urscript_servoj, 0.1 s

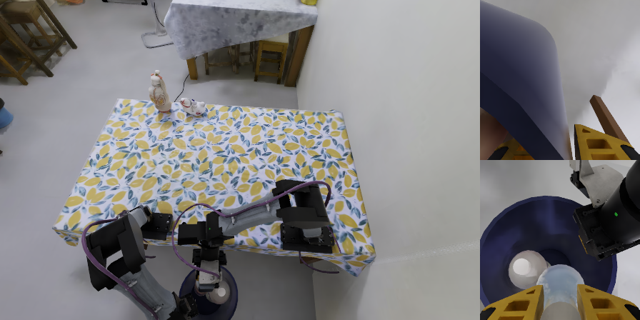R joints 100 108 67 -34 -44 -85, -175 39 67, -71 6 -70, -10 98 19, 20. L joints -142 119 64 -37 5 11, -270 121 -55, -3 9 -100, -45 89 10, 11. Camera -191 -48 842, 51 2 -86, 7 -100 2
servoj([1.7440, 1.8853, 1.1646, -0.5972, -0.7601, -1.4827]) # right
rq_move(201) # right
servoj([-2.4860, 2.0774, 1.1131, -0.6374, 0.0883, 0.1888]) # left
rq_move(225) # left

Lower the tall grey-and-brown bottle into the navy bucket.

servoj([1.7799, 2.0050, 1.1346, -0.5076, -0.6937, -1.5109]) # right
rq_move(255) # right
servoj([-2.4860, 2.0774, 1.1131, -0.6370, 0.0871, 0.1890]) # left
rq_move(255) # left
